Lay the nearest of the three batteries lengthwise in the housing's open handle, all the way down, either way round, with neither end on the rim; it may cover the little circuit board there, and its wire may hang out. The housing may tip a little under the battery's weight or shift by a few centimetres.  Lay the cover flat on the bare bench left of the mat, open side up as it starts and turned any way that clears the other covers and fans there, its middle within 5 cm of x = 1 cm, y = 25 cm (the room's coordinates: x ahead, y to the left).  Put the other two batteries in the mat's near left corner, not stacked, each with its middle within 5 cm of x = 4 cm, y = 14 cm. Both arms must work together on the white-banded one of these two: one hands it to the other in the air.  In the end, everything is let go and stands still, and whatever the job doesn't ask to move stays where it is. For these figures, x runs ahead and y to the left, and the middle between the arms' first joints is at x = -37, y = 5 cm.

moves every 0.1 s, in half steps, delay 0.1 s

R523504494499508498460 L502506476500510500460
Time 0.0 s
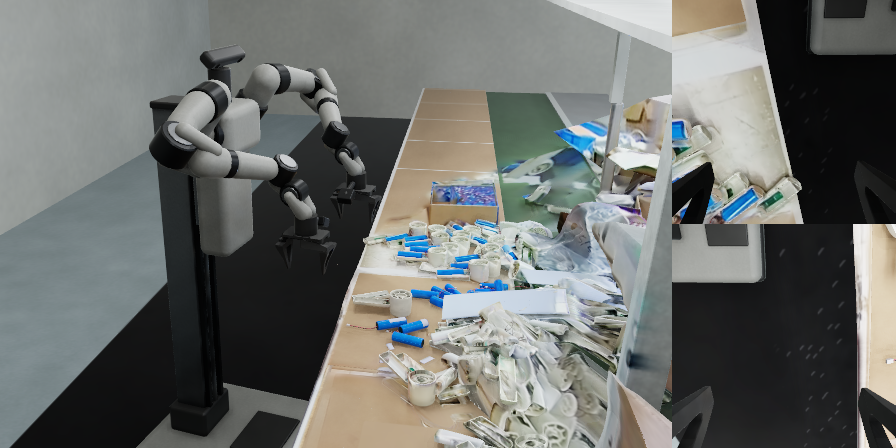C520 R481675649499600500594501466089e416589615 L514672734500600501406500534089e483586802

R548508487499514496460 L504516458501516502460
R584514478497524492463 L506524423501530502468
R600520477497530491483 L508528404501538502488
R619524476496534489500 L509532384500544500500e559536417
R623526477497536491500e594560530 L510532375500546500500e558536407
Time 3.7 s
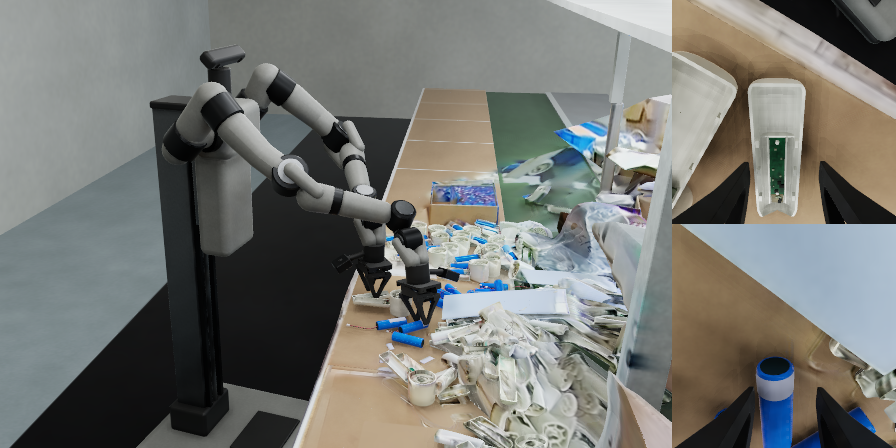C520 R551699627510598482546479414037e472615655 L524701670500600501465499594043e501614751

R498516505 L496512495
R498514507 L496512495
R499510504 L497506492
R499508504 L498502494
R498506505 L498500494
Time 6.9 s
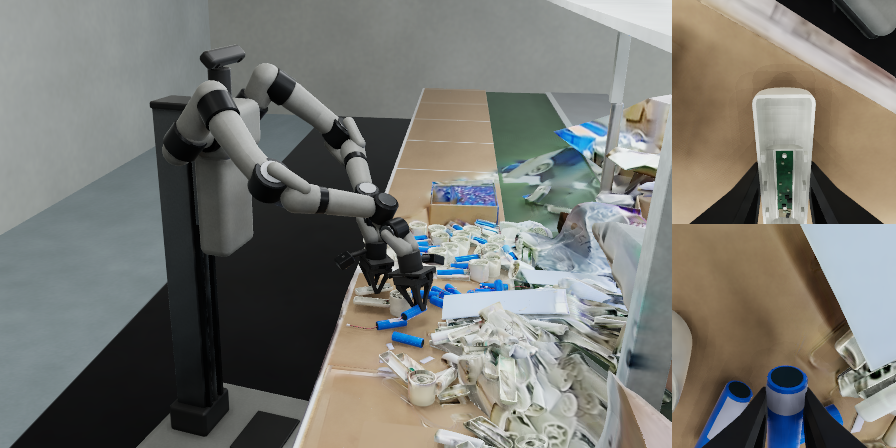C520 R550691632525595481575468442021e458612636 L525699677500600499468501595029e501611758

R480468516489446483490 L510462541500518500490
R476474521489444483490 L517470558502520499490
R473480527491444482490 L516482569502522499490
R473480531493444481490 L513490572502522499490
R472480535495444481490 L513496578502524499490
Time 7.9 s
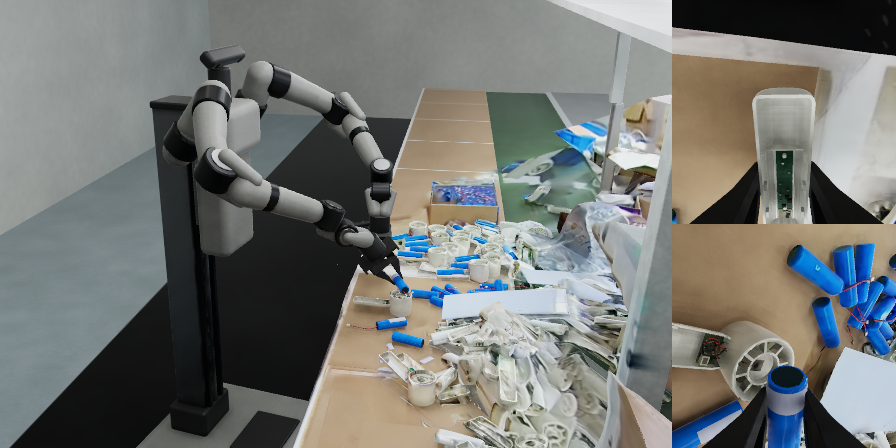C520 R537681655557579524574438528021e435602619 L529694708499600499512501599029e499598777

R472488540507446483490 L515498571502520499490
R474486535508448482490 L516498567502518499490
R478486538510452486490 L513508555499518498490
R481490535509456490490 L511516547499518498490
R484488538510460492490 L507526531500514500490
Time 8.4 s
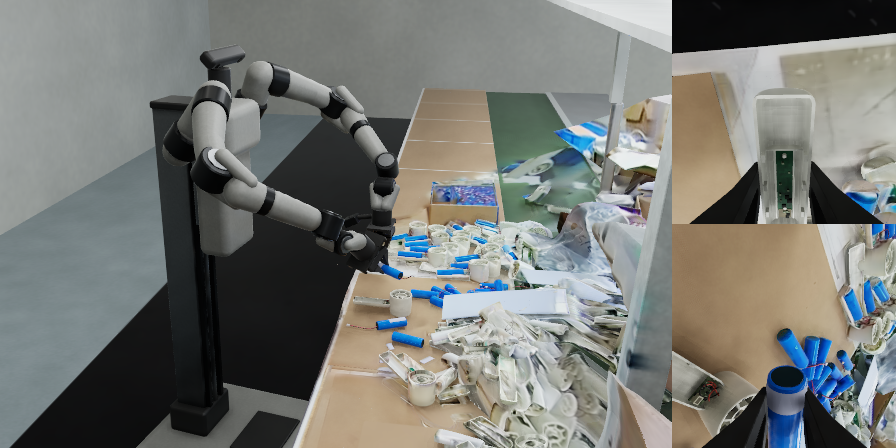C520 R529679664548569554547428551021e435602619 L533695723501600499530500595029e497596782

R487488534510466492490 L502532518500510500490
R489490527508472493490 L500532506
R491494522509476495490 L499526496
R493494517507482495490 L502518493
R497494514505488496490 L503514497
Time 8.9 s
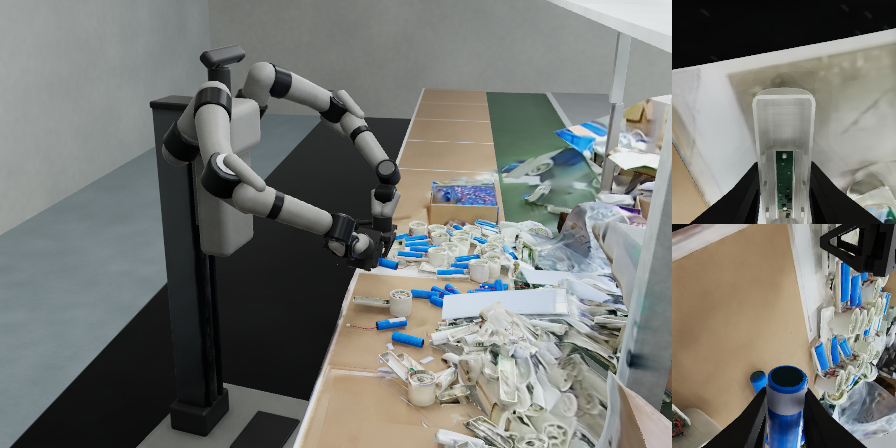C520 R526677670537563569530422555021e439605620 L532702727500600500534500594029e497598782

R499496509504494499490 L503506497
R503496503 L502502495
R503496501 L503498497
R503496501 L503498497
L503498497
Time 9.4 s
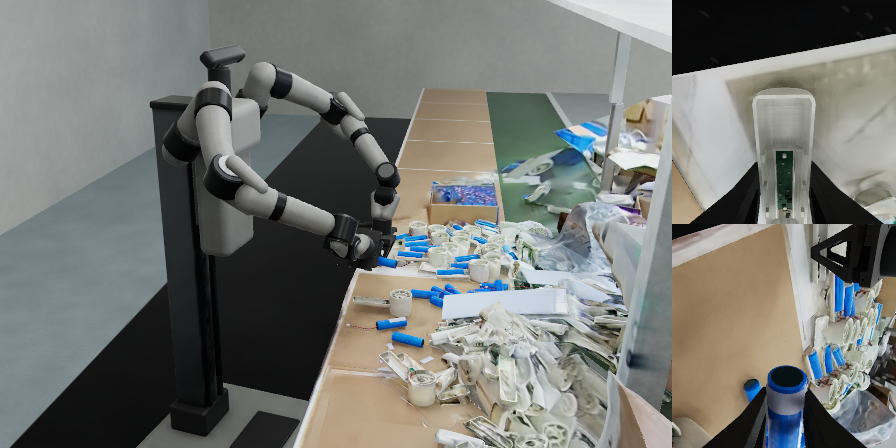C520 R526677671535562570528421555021e440606621 L532703726500600500534500594029e497599781

R503496501 L503498497
hold
hold
hold
hold
L501500502500500500516
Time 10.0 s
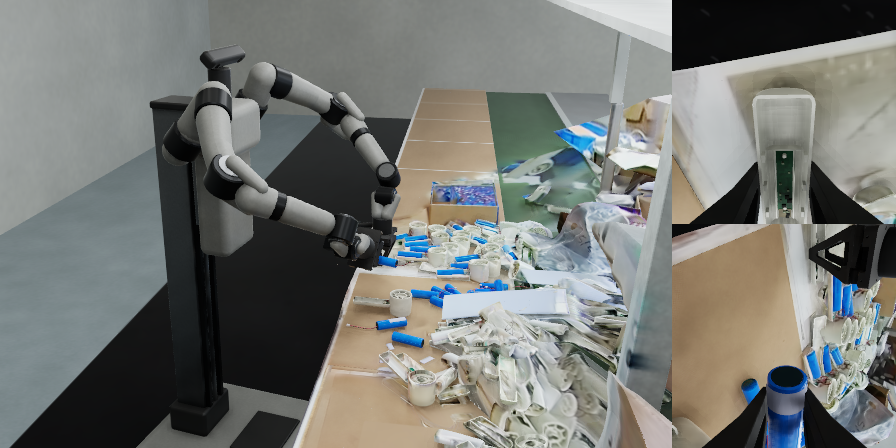C520 R526676671535561571528421555021e440606621 L533703726500600500534500594029e497599781

L500500500500500500516
L500500500500500500512
hold
hold
hold
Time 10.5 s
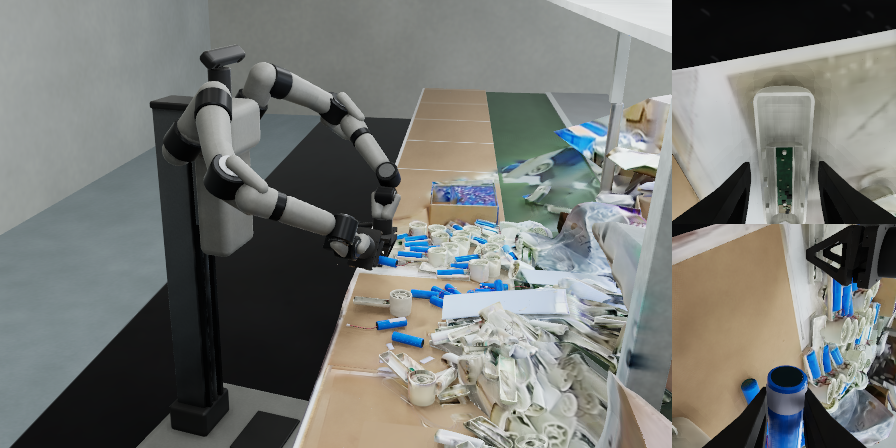C520 R526676671535561571528421555021e440606621 L533703726500600500534500594042e497598782

hold
L499476498496500501500
L499452498492500503500
L505424479476504509500
L516408467462506514500
L522412432455506516500
L521430410454506519500
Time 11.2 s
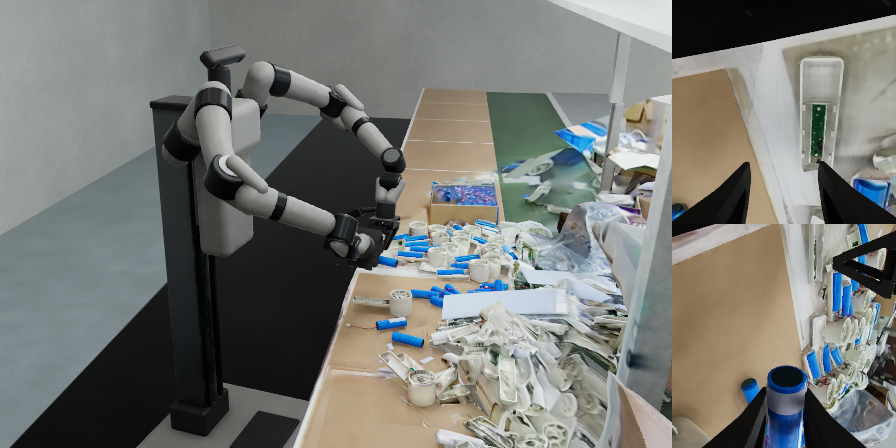C520 R526676671535561571528421555021e440606621 L534687718491597476536525590042e497596782

L521438388452506520500
L509446378452510521500
L510452381453510523500
L512450381453510523500
L497472380459508523500
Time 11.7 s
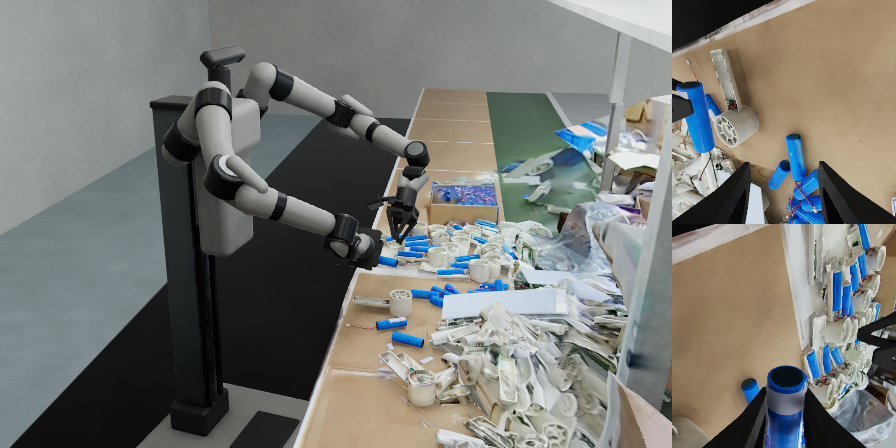C520 R526676671535561571528421555021e440606621 L542670690474576440533566568042e502604769

L481492377463510522500
L466524395478508514500
L457546411492504507500
L463544439
L476538464
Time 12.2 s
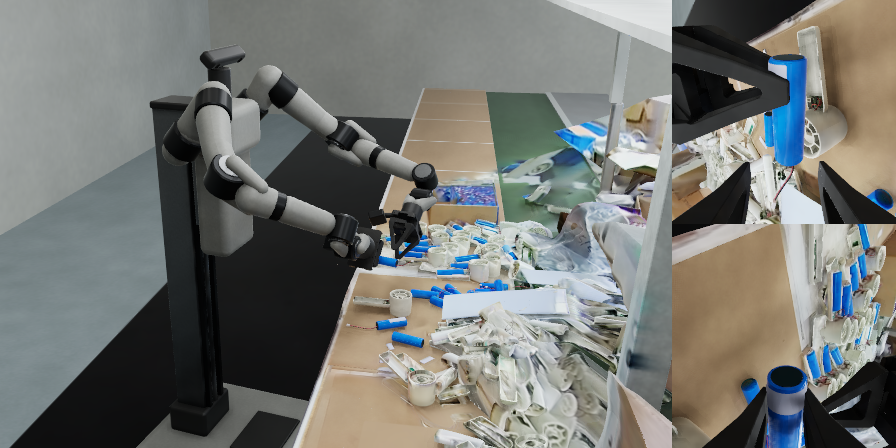C520 R526676671535561571528421555021e440606621 L536674666464561429528580553042e503615752

L490520484
L497512497
L499506503
L499504503
hold
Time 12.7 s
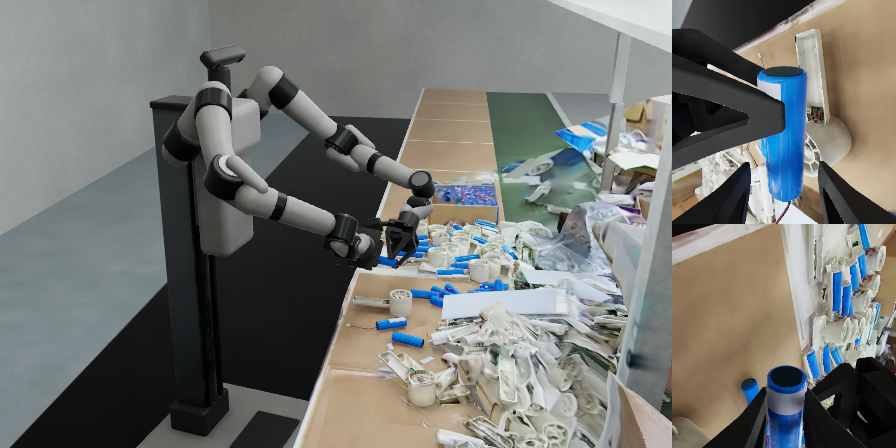C520 R526676671535561571528421555021e440606621 L535677665465562430528579555042e503617749

hold
L497504499
L496506495
L496506495
L497504497
L498504501
L498504501
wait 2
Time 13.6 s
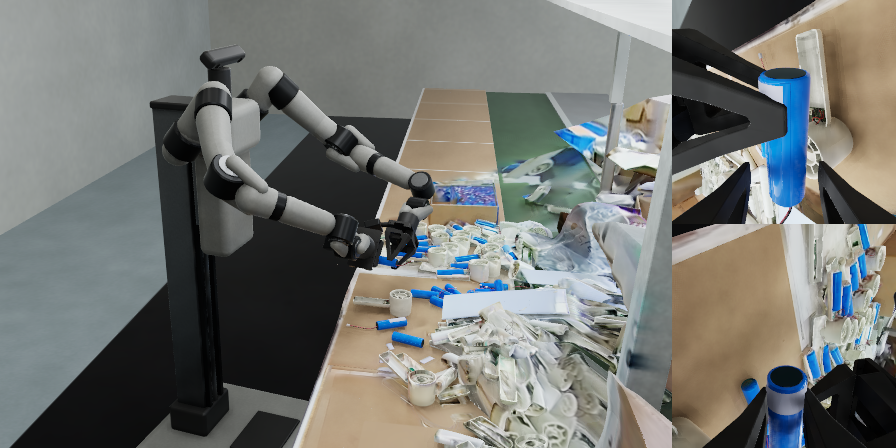C520 R526676671535561571528421555020e440606621 L535677664465562430529579555042e502618749

hold
hold
L500502500501500502468
L500500500500500500468
L500498500498500501479
L500496500500500500489
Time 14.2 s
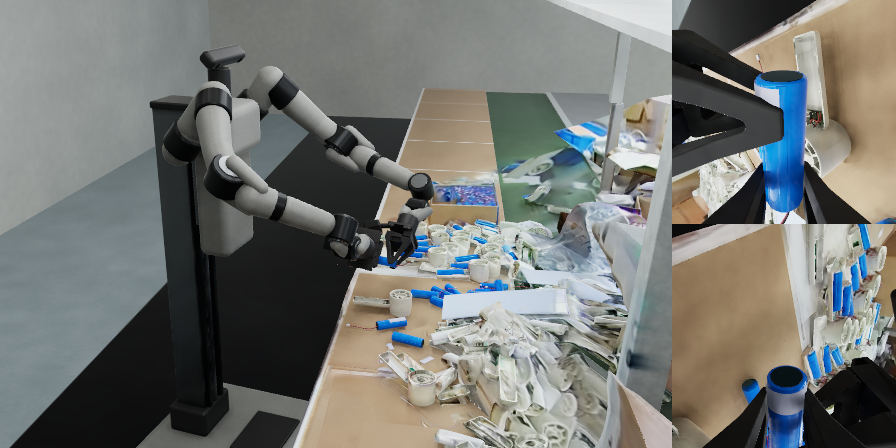C520 R526677671535561571528421555021e440606621 L535678664465562430528578555021e502618749

L499496498498500501489
L499496498498500501489
L499498498
hold
hold
hold
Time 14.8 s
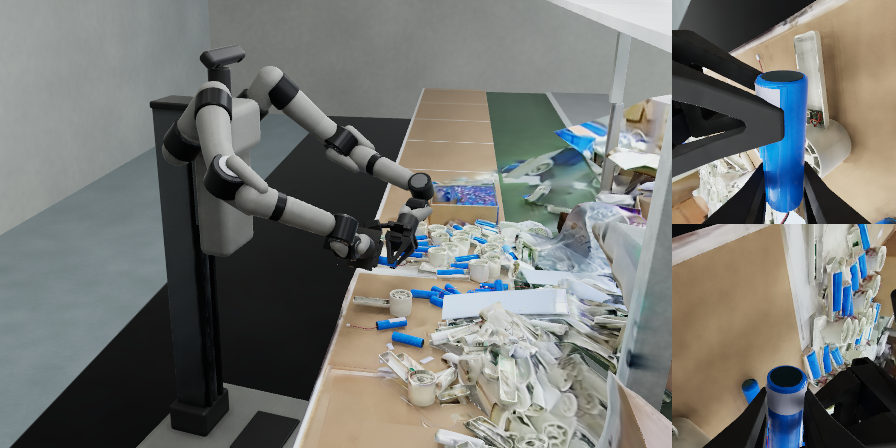C520 R526676671535561571528421555020e440606621 L535678664465562430528579555021e502618749

R499502498498500501523
R499502498498500501523
R500502500500500500516
hold
hold
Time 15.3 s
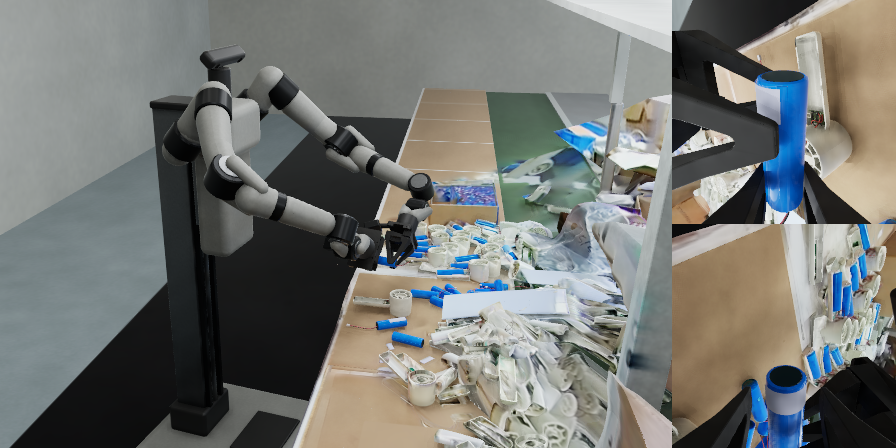C520 R526676671535561571528421555041e439605621 L534678664464561430528579555021e502617750

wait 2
R493486479494502500500 L508492516508500497490
R484474461490504502500 L514484533512498493490
R490480436476508504500 L516494550523496487490
R500494423466512506500 L518506557532494482490
R510512426466510506500 L511522560534496483490
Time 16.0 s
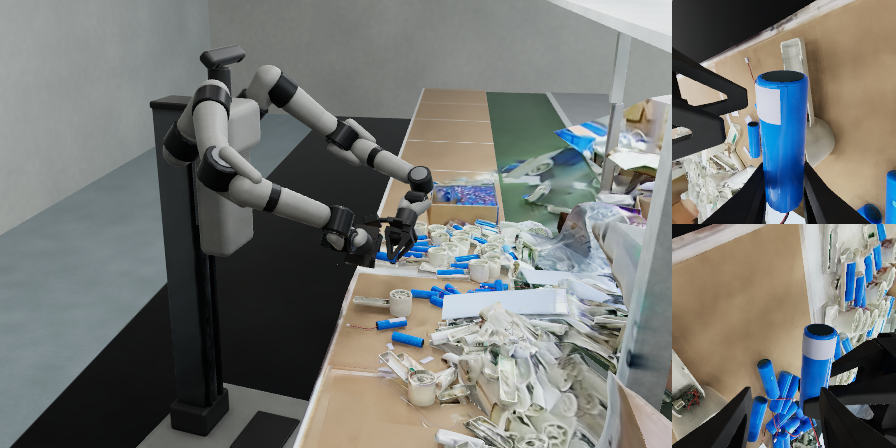C520 R525674661536572560532430564041e437600619 L535678671469572438531569565021e503613755

R517520430468508505500 L508524557531496485490
R515520448476506504500 L508516540521496488490
R517520452476506504500 L506516540521496488490
R521522441472506504500 L504522545527496486490
R518518449475506502500 L502518540522496490490
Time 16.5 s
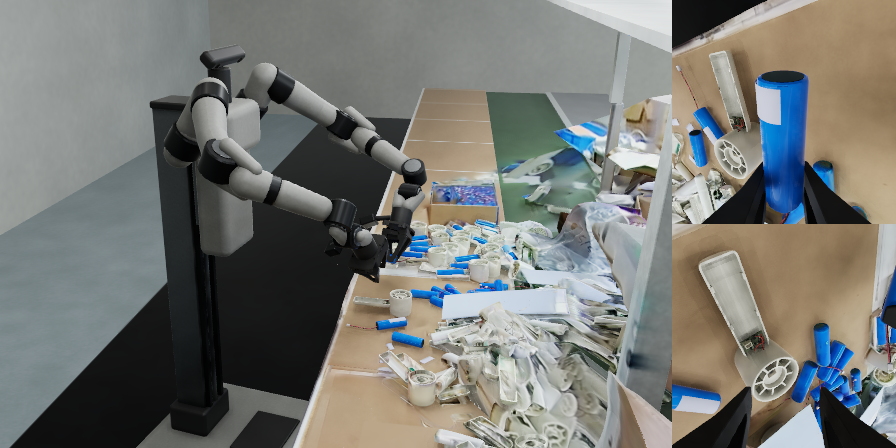C520 R528679647536585540539448576041e438597620 L535684682480587455536549579021e503607763

R518518449475506502500 L506516540522496490490
R519524440471506502500 L506520547528496488490
R518518451477504502500 L501516538522498490490
R518516449475504502500 L503516537522496490490
R521520441469504503500 L504520547528494488490
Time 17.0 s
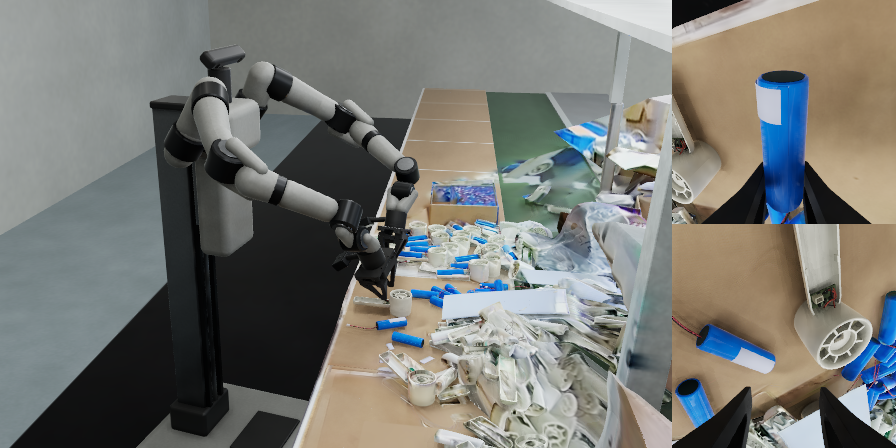C520 R532684634535592520543466583041e442598622 L536688691488595472537531588021e503603766

R517516453477504502500 L502518540524496491490
R518516451477502502500 L503520533523496492490
R519520446473502501500 L505522530524496489490
R515520452475502502500 L499522528523498492490
R513514466482502502500 L499522515517498494490
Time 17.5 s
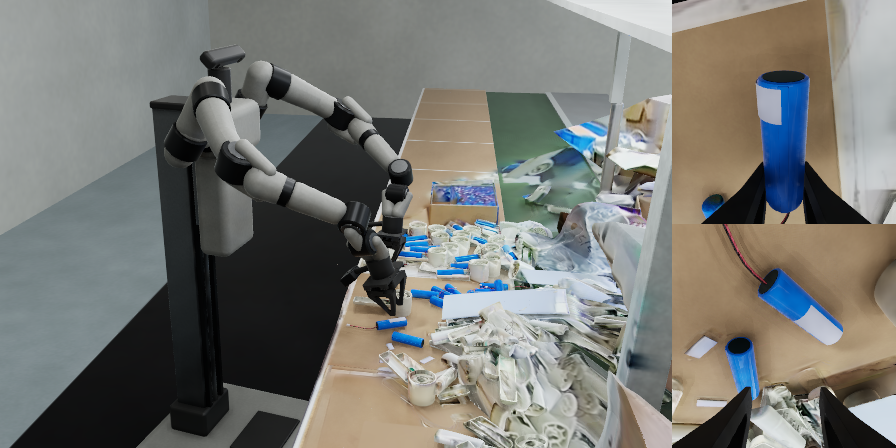C520 R536689620534594498545485588041e446599624 L536695701496600492535509593021e502601767

R512512468484502502500 L503522508513498495490
R509510473485500501500 L500522506511500496490
R507510478489500500500 L499520509509500497490
R505508483492502501500 L500518511508498497490
R504508488494502500500 L502518510
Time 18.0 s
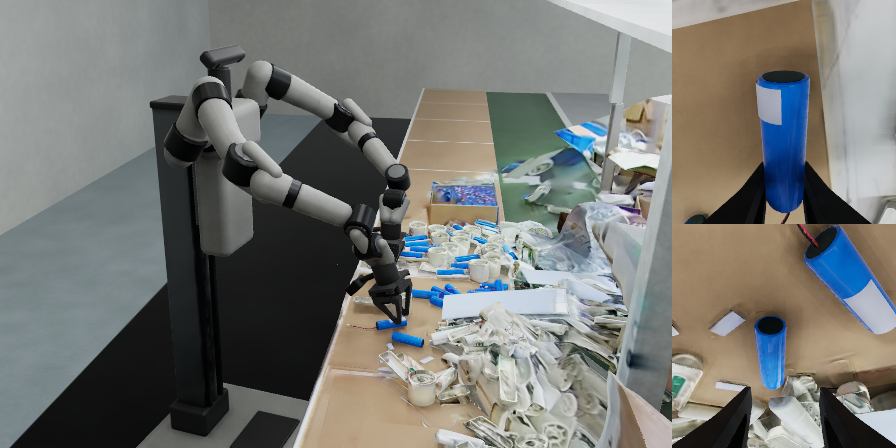C520 R538691614533594488546495589041e449600626 L537698701500600498534502594021e502602765

R504506488 L501518508
R502506489496500501500 L500516506
R500506489494500502500 L499516503
R502506495 L499516503
R502506495496500501500 L499516503
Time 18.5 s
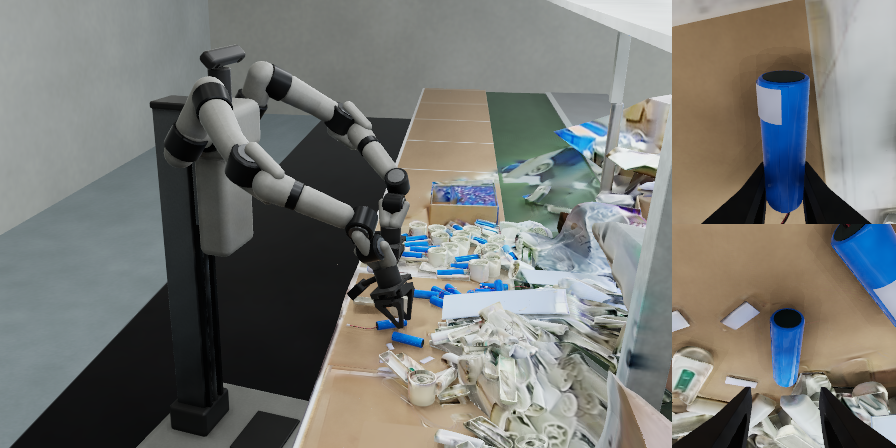C520 R539692612533593484546499589041e451601627 L537701702500600500534500594021e502604764

R501504496 L498510501
L501506502
hold
R497502497
R497502497
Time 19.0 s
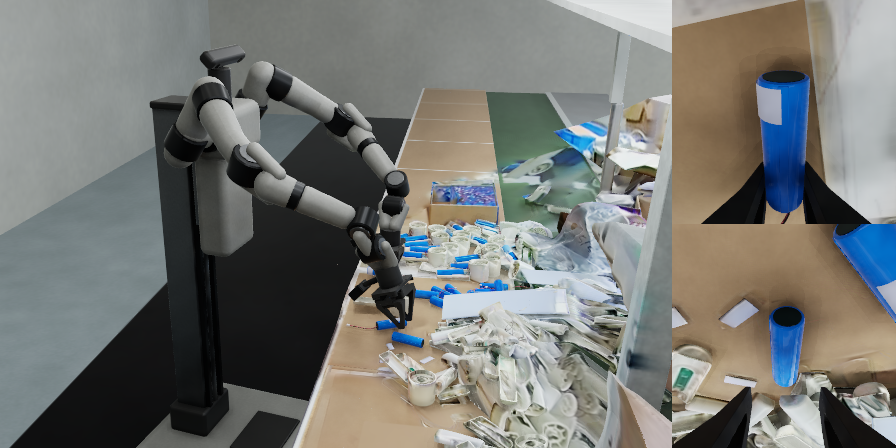C520 R540692611533593483546500589041e452602628 L537703702500600500534500594021e502605764

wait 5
R500514500 L500500500500500500517
R503528501500504500500 L500500500500500500517
R507538502 L500500500500500500514
R513538506
R517530505 L500470506
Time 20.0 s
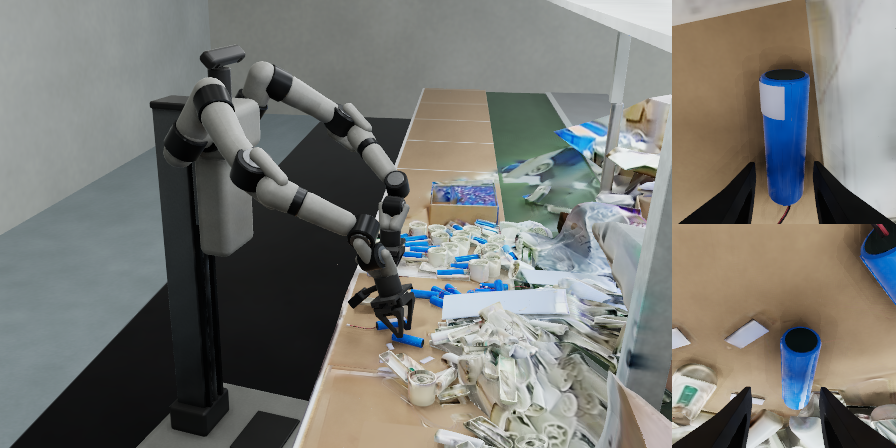C520 R540698609531593481549502587041e454605630 L537703702500600500534500594036e502604764

R515526507 L500440513
R512514509 L503448509
R506508511 L511450530
R507506508 L497448544
R508506504 L491442557
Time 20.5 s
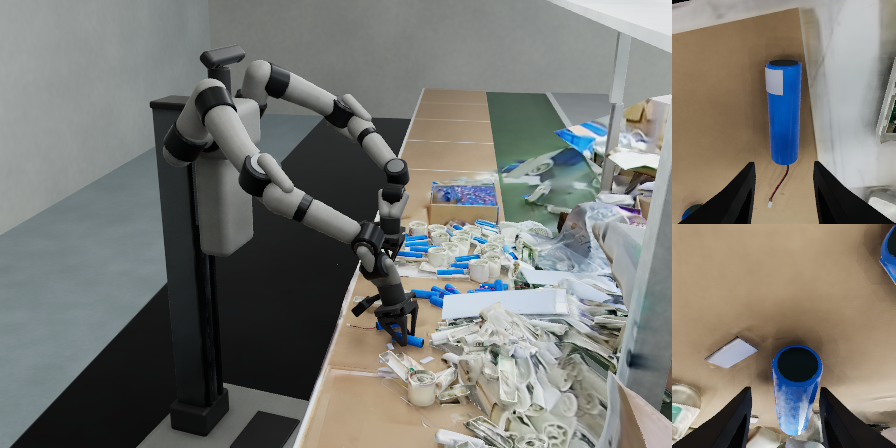C520 R541702609532593481549501587041e457608633 L535692705499600498534502594036e501597770

R505506507 L498438560
R506502511 L493444564
R505498509 L487452564
R505498507 L493466545
R504498505 L493468532
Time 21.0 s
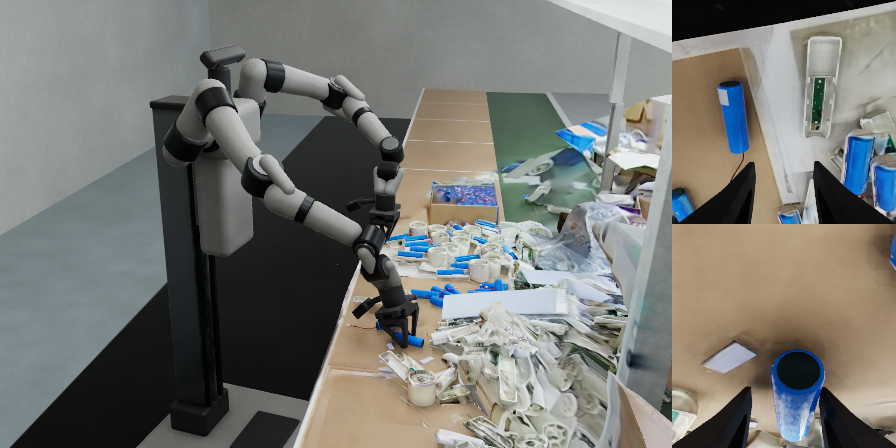C520 R542703609532593481549501587041e458609634 L534680719501600500533500594036e497586780

R504498505 L489472529
R504498505 L486472526
L494476530
L493478522
L493486511
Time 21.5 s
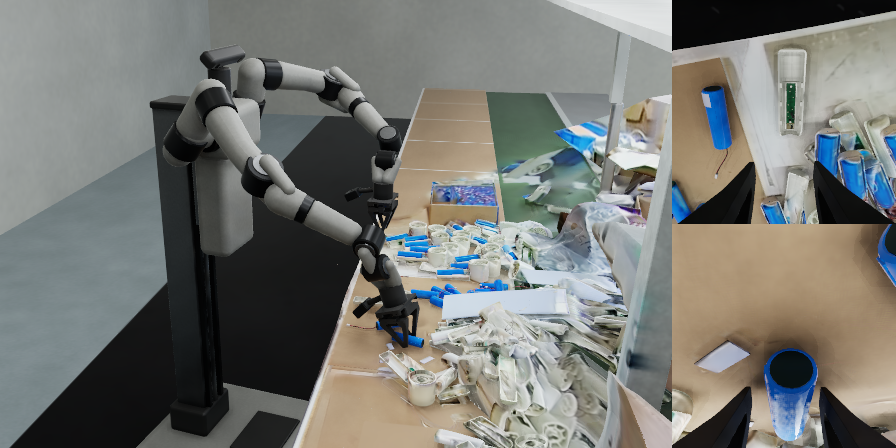C520 R542703610532593482548500588041e458609634 L532675725501600500533500594036e494582785

L493488509
L491488510
L493486511
L495486508
L493488509
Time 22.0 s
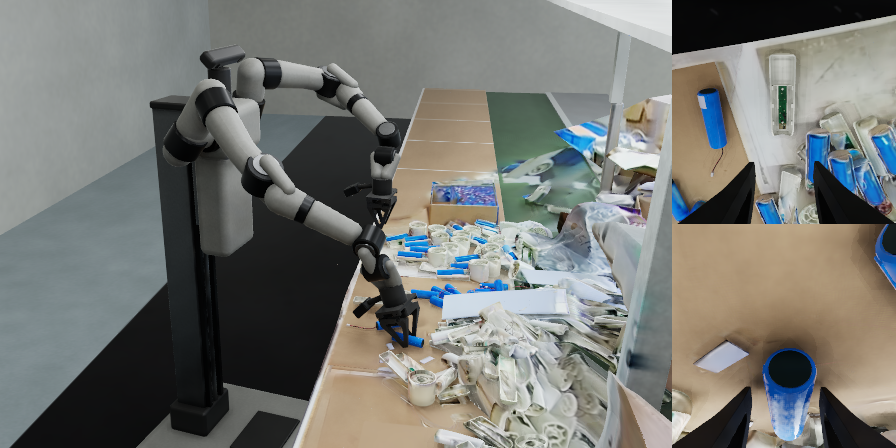C520 R542703610532593482548500588041e458609634 L532673727501600500533500594036e492580787

L493490509
L493492509
L494492502
L494494500
L496496499
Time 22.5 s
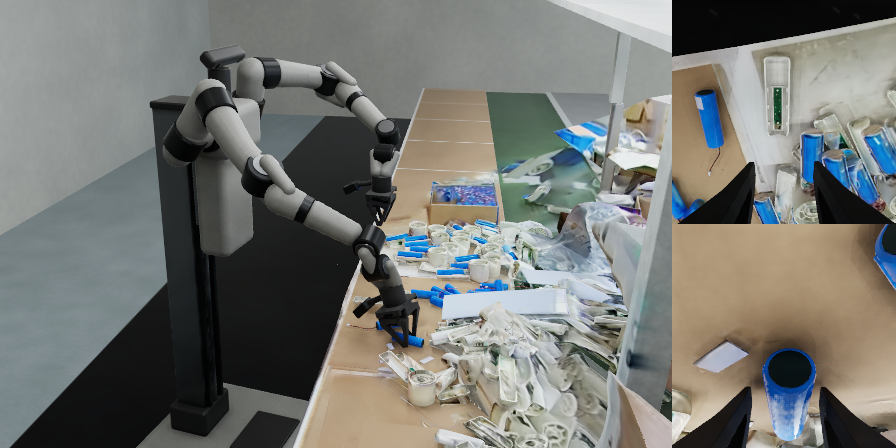C520 R542703610532593482548500588041e458609634 L532672728501600500533500594036e491579788

L496496499
L494496500
L496496499
hold
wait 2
R500500500500500500469
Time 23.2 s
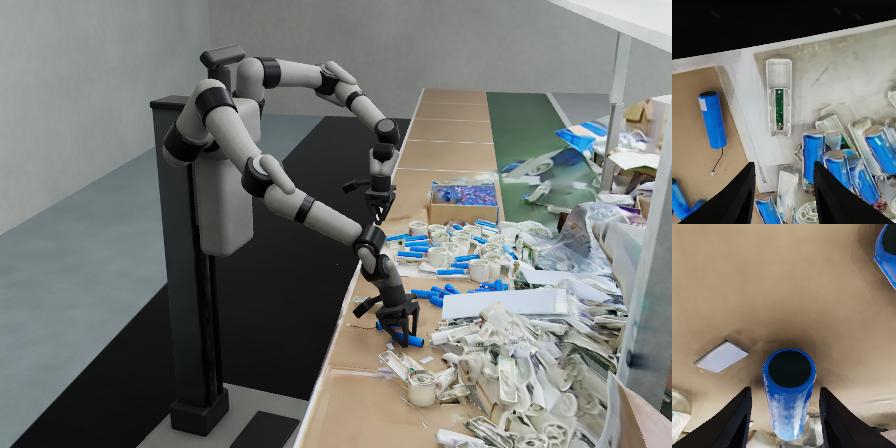C520 R542703610532593482548500588041e458609634 L531672728500600500534500594036e491578788

R500500500500500500469
R500500500500500500482
R500500500500500500490
R499500498500500500490
R500500500500500500490
